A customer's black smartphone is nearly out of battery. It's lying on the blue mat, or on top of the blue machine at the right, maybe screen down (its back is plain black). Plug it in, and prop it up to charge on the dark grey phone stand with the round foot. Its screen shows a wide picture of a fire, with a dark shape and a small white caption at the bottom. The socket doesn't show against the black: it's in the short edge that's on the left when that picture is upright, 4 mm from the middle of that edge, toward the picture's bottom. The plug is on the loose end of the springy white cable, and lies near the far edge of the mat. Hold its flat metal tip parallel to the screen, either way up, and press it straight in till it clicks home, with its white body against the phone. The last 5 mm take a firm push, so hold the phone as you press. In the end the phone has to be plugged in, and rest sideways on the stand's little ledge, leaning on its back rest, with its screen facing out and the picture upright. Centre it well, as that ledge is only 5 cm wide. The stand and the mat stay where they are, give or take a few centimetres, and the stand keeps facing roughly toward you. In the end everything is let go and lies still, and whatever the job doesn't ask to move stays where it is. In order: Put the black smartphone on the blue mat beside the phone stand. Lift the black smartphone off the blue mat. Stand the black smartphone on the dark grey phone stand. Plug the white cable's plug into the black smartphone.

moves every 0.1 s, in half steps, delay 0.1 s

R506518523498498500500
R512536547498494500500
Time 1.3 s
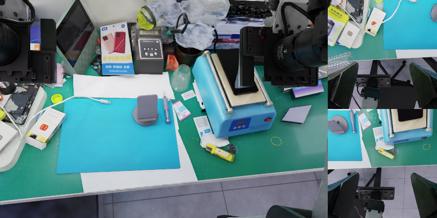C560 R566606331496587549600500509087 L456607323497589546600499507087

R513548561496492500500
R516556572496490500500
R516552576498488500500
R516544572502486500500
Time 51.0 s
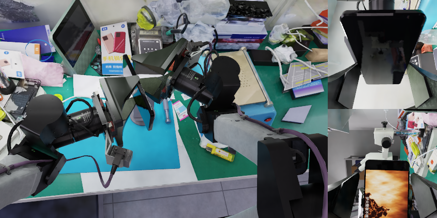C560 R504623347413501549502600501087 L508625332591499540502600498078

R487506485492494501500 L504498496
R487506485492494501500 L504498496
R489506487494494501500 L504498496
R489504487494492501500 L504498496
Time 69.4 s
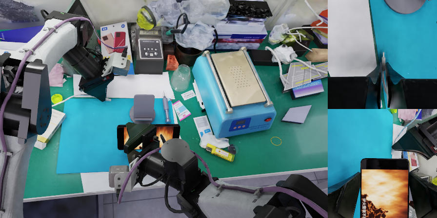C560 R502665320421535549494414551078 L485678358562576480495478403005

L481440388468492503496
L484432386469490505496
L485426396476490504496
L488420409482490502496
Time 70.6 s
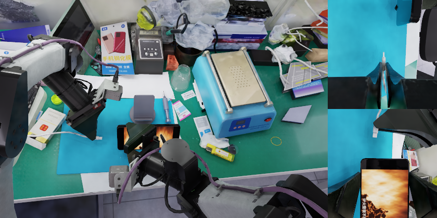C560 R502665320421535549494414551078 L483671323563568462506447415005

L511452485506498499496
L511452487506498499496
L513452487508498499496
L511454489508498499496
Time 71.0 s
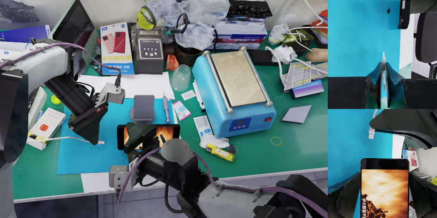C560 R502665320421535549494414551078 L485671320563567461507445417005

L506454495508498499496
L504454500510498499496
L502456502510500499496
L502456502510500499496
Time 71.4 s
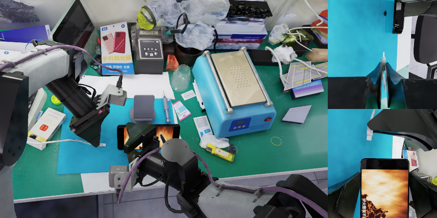C560 R502665320421535549494414551078 L486670319564567461507445417005

L502456502510500499496
L502458500508500499496
L500468498
L498482496
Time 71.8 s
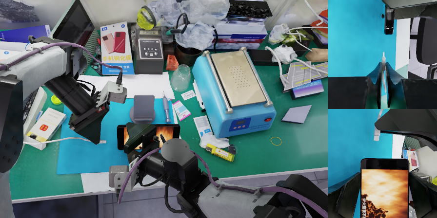C560 R502665320421535549494414551078 L486666320564568464507449414005

L498492496
L500496498
hold
hold
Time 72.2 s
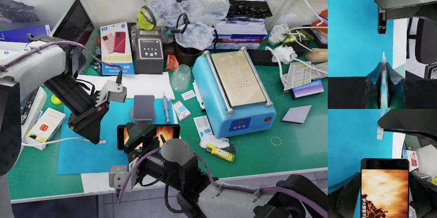C560 R502665320421535549494414551078 L486665319564568464507448415005

hold
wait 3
L508502503500498496496
L514502503501496494496
L518502505501496492496
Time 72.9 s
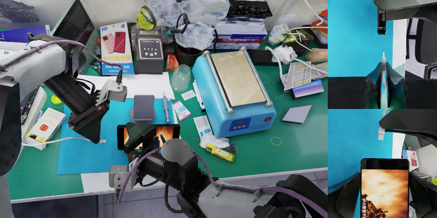C560 R502665320421535549494414551078 L486664319564568464507448415005

L519504508501496492496
L521506510503494490496
L523508512505494490496
L519510514505494492496
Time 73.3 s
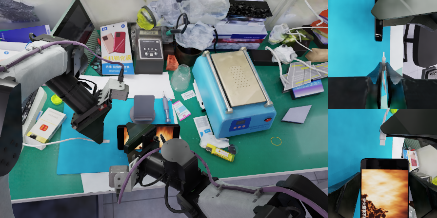C560 R502665320421535549494414551078 L489663319567565464507446416005

L513512509504496494496
L507512507504498496496
L503512506
L503512506
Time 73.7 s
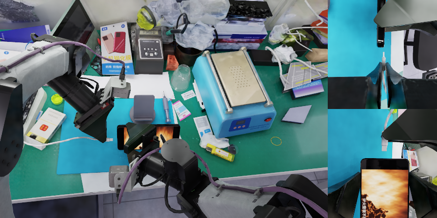C560 R502665320421536549494414551078 L490663320569564465507447416005

L504514504
L502512502
L500510502
L500504502
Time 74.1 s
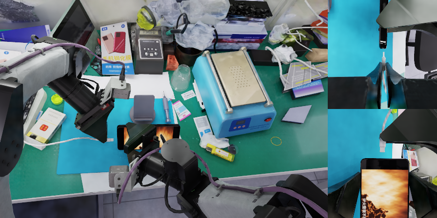C560 R502665320421536549494414551078 L491664320570564466507448415005

hold
hold
hold
hold
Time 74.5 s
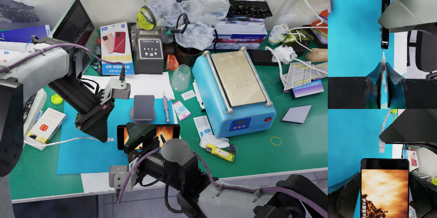C560 R502665320421536549494414551078 L491665320570564467507448415005

L502498500
L506498501
L510496501
L512498501
L514498503
L516496503
R488490495502496504490 L526492502500500496496
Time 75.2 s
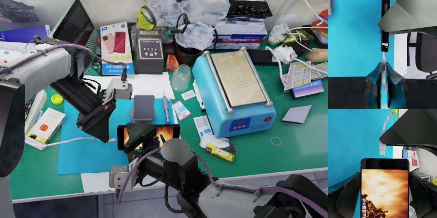C560 R502665320421536549493415552078 L492665320570564467507448415005

R477482492503490506490 L532488503501502492496
R467474487505484510490 L538482503503502488496
R455466484507480513490 L546478504503502484496
R448460480507476515490 L554476505504502480496
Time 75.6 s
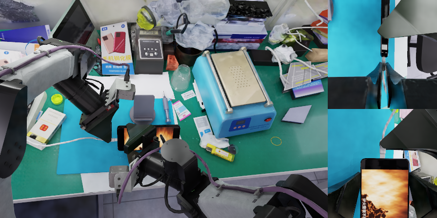C560 R502666320421536549493415552078 L493665320569564467507449414005

R440454477509472517490 L560472505504502476496
R436448477510470519490 L566468508504504472496
R436448477510470519490 L566468508506504472496
R432444476510468519490 L570466508507504470496
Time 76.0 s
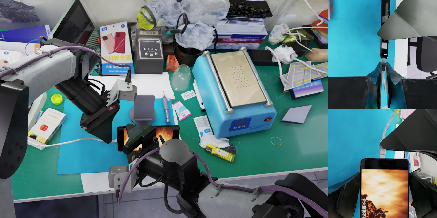C560 R502666320421537549493415553078 L493666320568565467508449415005

R428440474510466521490 L576462508507504466496
R422436471512464523490 L579460511507504464496
R422436471512462523490 L577460513507504464495
R418432469512460523490 L581458513507504462496
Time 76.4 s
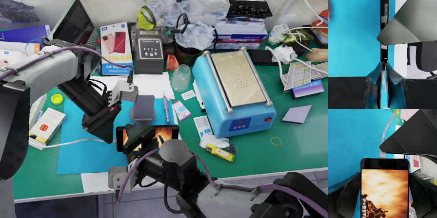C560 R502666320420536548493415552078 L494666320568565466507449414005

R418432469512462523490 L581458511507504462496
R420432469512462523490 L581458511507504462496
R420432469512462523490 L581458511507504462496
R420432469512460523490 L581458511507504462496
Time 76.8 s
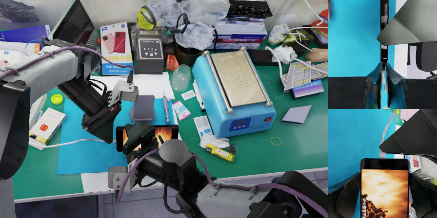C560 R501666320421536549493415552078 L494666320568566467508449414005

R420432469512460523490 L581458511507504462496
R420432469512460523490 L581456511507504462496
R420432469512460523490 L579456511507504460496
R420432469512460523490 L579456511507504460496
R420432469512460523490 L581456511507504460496
R418432469512460523490 L581456511507504460496
R438444477510470519490 L563464509505502468496
R455456484507478515490 L547470508504502474496
R473468492505486510490 L532478507502500482496
R490480499503494506490 L516484505501500488496
R490480497503494506490 L518484505501500488522
R488480497503494506490 L518484505501500486522
R486480497503494506490 L518484505501500488517
R490480499506496504490 L509490507502500494500
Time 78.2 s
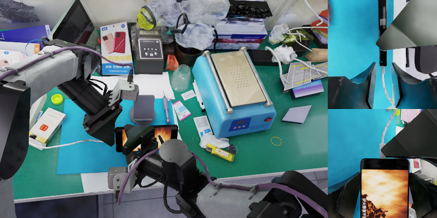C560 R501666319420536548493415552078 L495665320570564467507448415026

R492480501506496504490 L505492506
R492478501506496504490 L505494506
R492480501506496504490 L503494506
R494482501 L503496506
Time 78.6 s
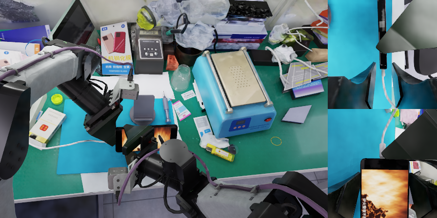C560 R501666319419536547493415552078 L496664320571562466506447415026

R496490502 L479476514506500504500
R496494504 L456458520505500508500
R498496504 L442448519505500512500
R498496504 L426442500504496518500
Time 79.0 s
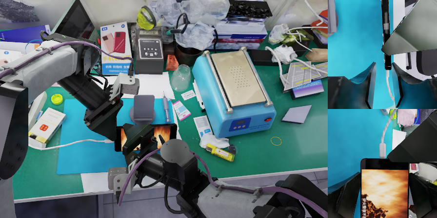C560 R500664319418534547494414551078 L496660323572563469506451413026

R498496504 L419440479506496521500
R498496504 L422436467508496521500
R496482528504504498490 L420430469510494519500
R495470554506506499490 L418436471510492521500
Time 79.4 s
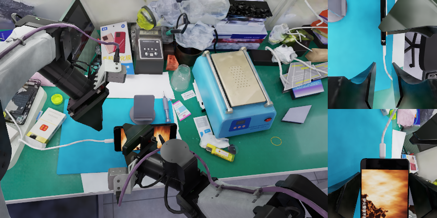C560 R500664319418534547493414551078 L488652325570567475511456411026

R494464568508506497490 L418444473508492521500
R500478570506508497490 L418444477510492523500
R501502562501506492490 L415442481514492523500
R501520554497504490490 L417444481514490523500
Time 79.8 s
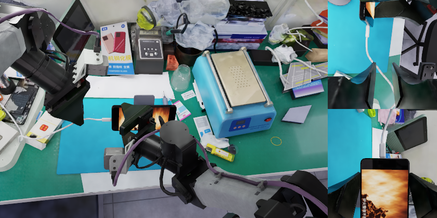C560 R498655330419528552497410544078 L477640323567573486520465408026

R502530544497502492490 L419450483516490523500
R503534534497500494490 L427458484514490523500
R502538526 L437466485512492521500
R500526524 L445472487510492519500
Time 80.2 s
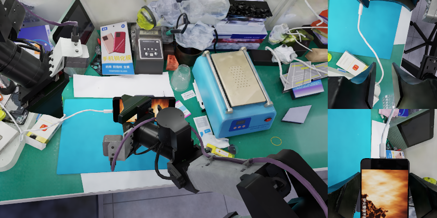C560 R498658337421532553494411545078 L468633323563578497527475407026

R496510524 L451478488509494517500
R496502524506500504490 L455482488507494517500
R496502524506500504490 L465488489503498514500
R498504522 L473494490501500512500
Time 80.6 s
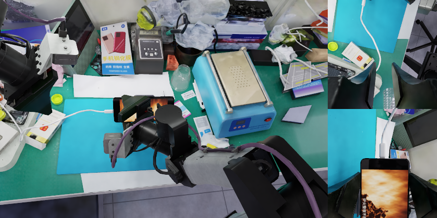C560 R498662339421534551493412547078 L463628322559581505533482407026

R498506520 L477498490499500510500
R498506520 L479500490499500510500
R500508520 L479500490499500510500
R500508520 L479500492499500510500
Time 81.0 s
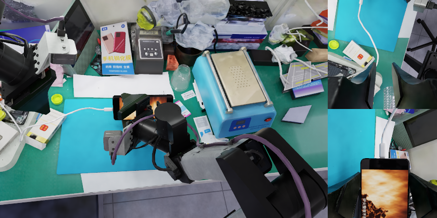C560 R498663342421534551493412547078 L462628322558581505533483407026

R501504516 L483500493499500508500
R501502510 L488498495
R501502508 L494498496
R501502508
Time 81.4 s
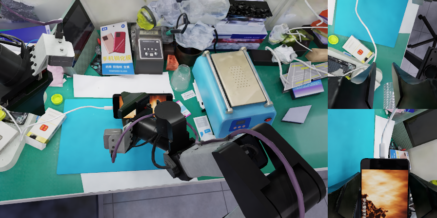C560 R497664343421533551493412546078 L460628321555583505533483407026

R503502508
R503502506
R502504504
R502504504
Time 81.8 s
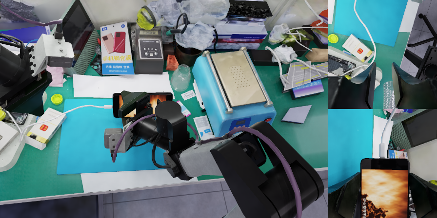C560 R497664343420532552494411545078 L460628321555584505533484407026

R502504502
R504504502
R504504500
R504504500
R504504500
R504504500
R502504500
R502504500
R502504500
R502504500
R502504500
R502504500
R502504500
R502504500
R502504500
R502504500
R502504500
R502508498
R504512496
R506516495
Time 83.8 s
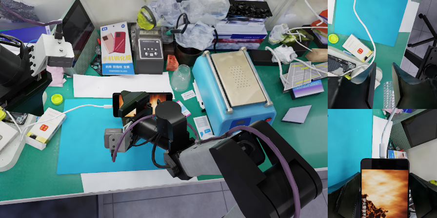C560 R497663344420531552494411545078 L460628321555584505533484407026

R507522493
R509522491
R509520487
R507514487
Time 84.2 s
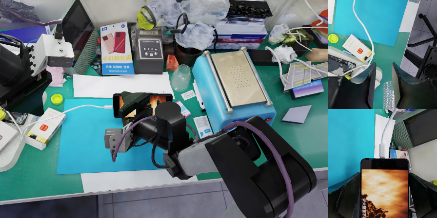C560 R497665344421532552494411545078 L460628321555584505533484407026

R507514485
R507514485
R509514485
R509514485
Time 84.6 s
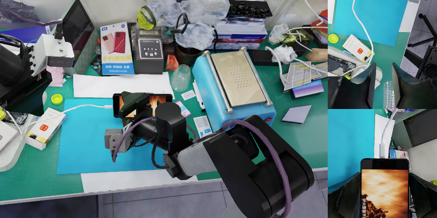C560 R497666344420531552494411545078 L460628321555584505533484407026

R507514485
R507512487
R503512486
R501514488
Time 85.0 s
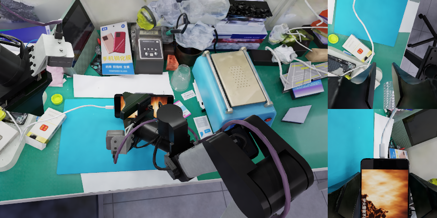C560 R498665344421530553495410544078 L460628321555584505533484407026

R501514490
R501514490494500498490
R501514490494500498490
R501514492494500498490
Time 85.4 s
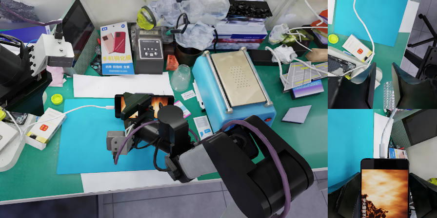C560 R499665344421529553496410543078 L460628321555584505533484407026

R502514494494500496490
R502514494494500496490
R502514494494500498490
R502514494494500498490
R502512494494500498490
R502512494494500498490
R502512494494500498490
R502512494494500498490
R502510496
R502510496
R502510496
R500508496
R500504498498500498514
R500500500500500500510
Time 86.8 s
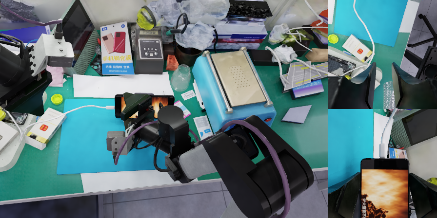C560 R499665344421529553496410543078 L460628321555584505533484407026

R500500500500500500509
R498492502
R498492502
R498492502
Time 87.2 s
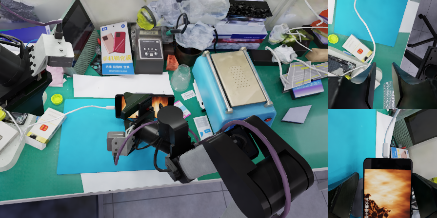C560 R499666343421531553495410544088 L460628321555584505533484407026

R498492502
R498492502
R498492502
R498492502
R498492502
R498492502
R498494502
R498496502
R498496502
R498496502
R498496502
R500496502
R498496502
R500496502
R500496502
R500496502
R500496502
R500496502
R500496502
R500496502
R500496502
R500496502
R500496502
R500494502
R500492504
R500492504
R500492504
R500492504
R498492504
R498492504
R498494504
R498494504
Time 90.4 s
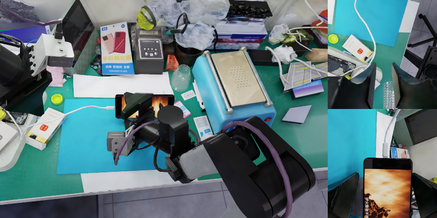C560 R499666343421531553495411545088 L460628321555584505533484407026

R498494504
R498494504
R498494504
R498494504
R498494504
R498494504
R498494504
R498494504
R498494504
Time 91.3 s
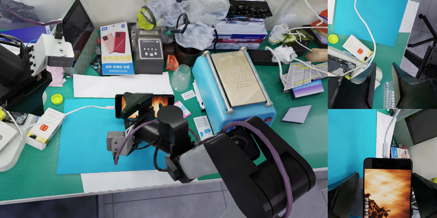C560 R499666343421531553495411545088 L460628321555584505533484407026

R498494502
R498494502
R500494502
R500494502
R500494502
R498494502
R498494502
R498494502
R500494502
R500494502
R500494502
R498494502
R498494502
R498492502
R500492502
R500490498
R501490494
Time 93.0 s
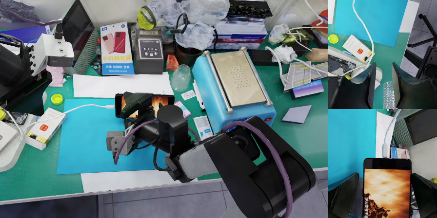C560 R499666343421531553495411545088 L460628321555584505533484407026

R501490490
R503496488
R504500478
R503500470
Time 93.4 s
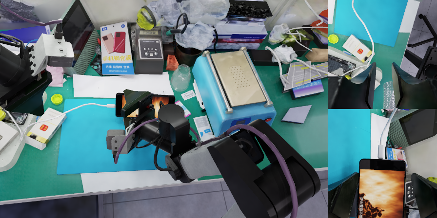C560 R499663344421529554496410543088 L460628321555584505533484407026

R506494454
R511494443
R532476432492502495500
R552468426489504493500
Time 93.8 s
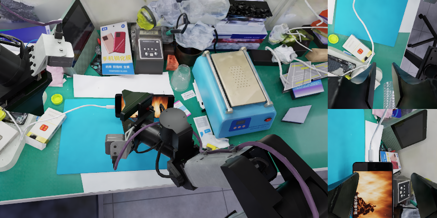C560 R498656339419524553498408539088 L460628321555584505533484407026

R578460432487504491500
R591470443481504488500
R604496457473502482500
R600512462468494479500
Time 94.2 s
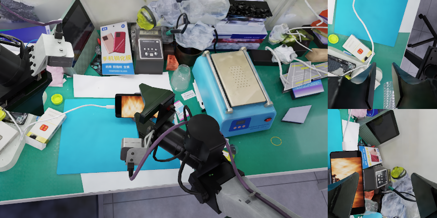C560 R507637332420515558505405530088 L460628321555584505533484407026

R591500466467488481500
R583482463473484486500
R544504460475480490500
R504530456474478494500
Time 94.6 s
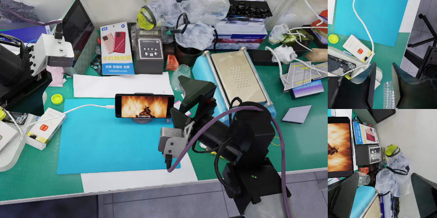C560 R529626332426522564502406534088 L460628321555584505533484407026

R477550460476476498500
R480542470480482498500
R486532479486486499500
R489528483488490499500
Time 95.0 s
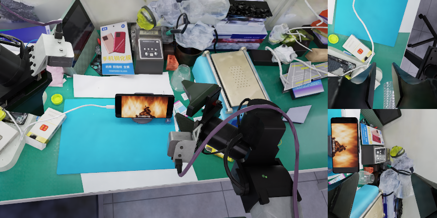C560 R529627329423527558498408540088 L460628321555584505533484407026

R493522489490492499500
R495516494494496499500
R498510496
R500504498
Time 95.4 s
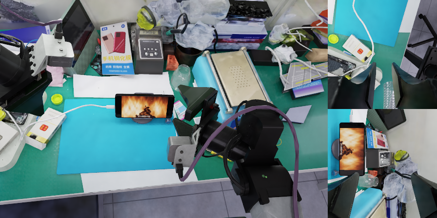C560 R528629327421528554496409542088 L460628321555584505533484407026

R500506500
R500506502
R500504502
hold
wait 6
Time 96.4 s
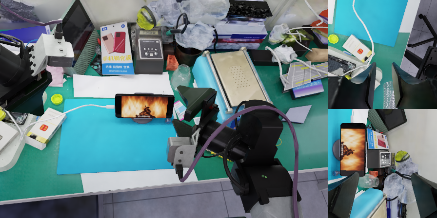C560 R528630327421529554496410543088 L460628321555584505533484407026

hold
hold
R504498502
hold
hold
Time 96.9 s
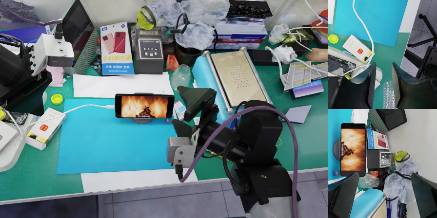C560 R528630327421529554496410542088 L460628321555584505533484407026

done
